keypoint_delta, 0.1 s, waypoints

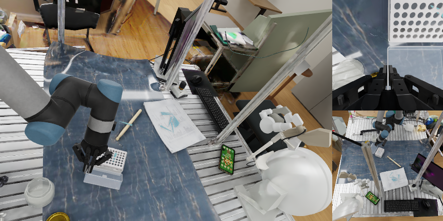R -31 690 330, -4 88 -48, 100 1 -8, 3. Camera 782, 25 69 68, 94 -34 0

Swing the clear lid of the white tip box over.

R507538581497400402488400403
